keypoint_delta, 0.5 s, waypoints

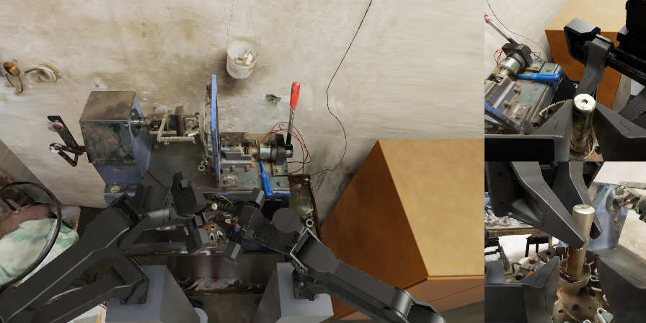R -40 692 315, -90 12 41, 40 -10 91, 33. L -53 662 320, 77 52 37, 35 15 -93, 12. Camera 871, 2 82 57, 100 -3 0

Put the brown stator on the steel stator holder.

R481505508513497529486504469 L500500500495498512504502489
